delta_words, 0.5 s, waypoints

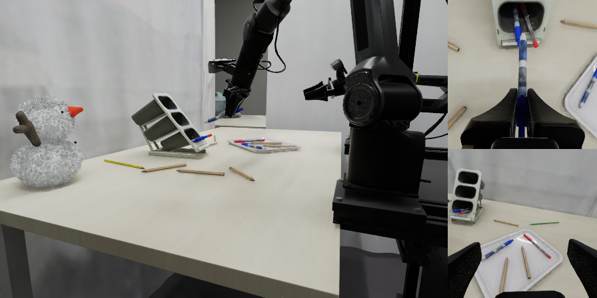R 299 -16 1011, -94 22 28, 25 -15 96, 100. L 20 35 801, -29 90 34, 42 -19 89, 11. Camera 181, 0 18 98, 100 0 0

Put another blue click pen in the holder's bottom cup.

R right 0 L left 8 down 3 away 27 tipnear 4 ccw 9 tipright 6 close 7
